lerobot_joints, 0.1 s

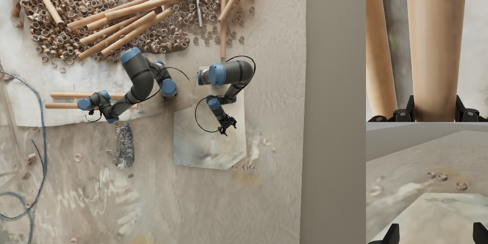R joints -275 -100 -152 43 117 -14, -450 -164 177, -84 -37 -40, -40 91 0, 88. L joints 14 -107 -111 -40 82 208, 21 827 83, 6 22 -97, -96 26 0, 46. Camera -193 258 1477, -6 -6 -100, -25 -96 7
{"right_j1.pos": -275.4, "right_j2.pos": -99.8, "right_j3.pos": -151.9, "right_j4.pos": 43.2, "right_j5.pos": 117.1, "right_j6.pos": -13.7, "right_grip.pos": 100, "left_j1.pos": 14.2, "left_j2.pos": -106.6, "left_j3.pos": -111.2, "left_j4.pos": -39.8, "left_j5.pos": 82.3, "left_j6.pos": 208.3, "left_grip.pos": 53}

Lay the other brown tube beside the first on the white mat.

{"right_j1.pos": -275.4, "right_j2.pos": -99.8, "right_j3.pos": -151.9, "right_j4.pos": 43.2, "right_j5.pos": 117.1, "right_j6.pos": -13.7, "right_grip.pos": 100, "left_j1.pos": 14.2, "left_j2.pos": -107.0, "left_j3.pos": -111.4, "left_j4.pos": -39.3, "left_j5.pos": 82.3, "left_j6.pos": 208.4, "left_grip.pos": 25}
